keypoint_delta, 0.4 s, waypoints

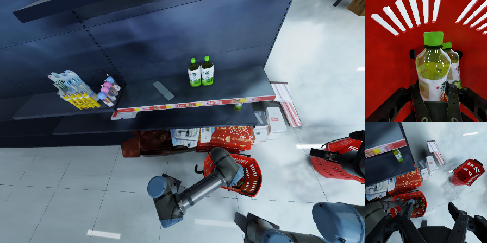R 459 574 134, 18 89 41, 92 0 -40, 87. L 264 1486 203, 3 100 -4, -25 -3 -97, 57. Camera 1596, -16 84 52, 98 19 0

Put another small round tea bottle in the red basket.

R500500500496500502504500498 L496532497501500514494500486
